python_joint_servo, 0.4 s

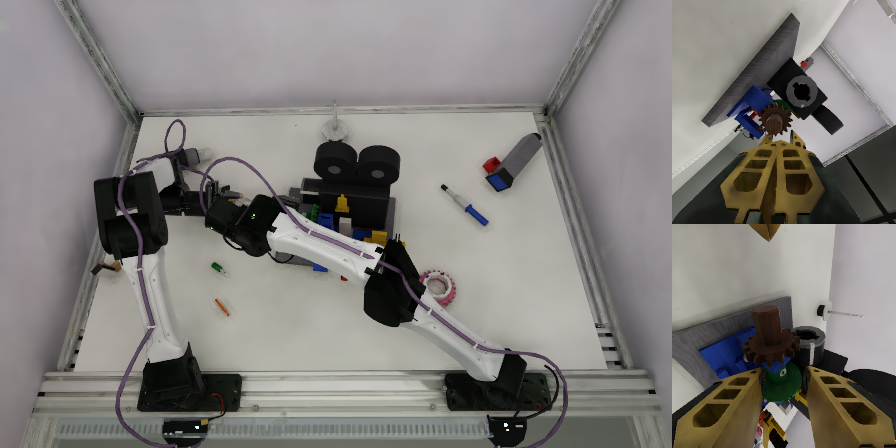R joints 63 150 149 -79 47 -14, 346 112 121, 70 -22 -68, 65 -20 73, 37. L joints 10 136 94 -89 77 -1, 383 213 97, 3 -98 -18, 69 -11 72, 0. Camera -159 -4 966, 49 2 -87, 0 -100 -2
right.servo_j([1.096, 2.613, 2.592, -1.375, 0.820, -0.248])
right.gripper.move(0.037)
left.servo_j([0.183, 2.370, 1.646, -1.552, 1.340, -0.020])
left.gripper.move(0.000)

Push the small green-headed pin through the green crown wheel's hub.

right.servo_j([1.121, 2.613, 2.623, -1.535, 0.815, -0.242])
left.servo_j([0.180, 2.384, 1.645, -1.569, 1.329, -0.006])
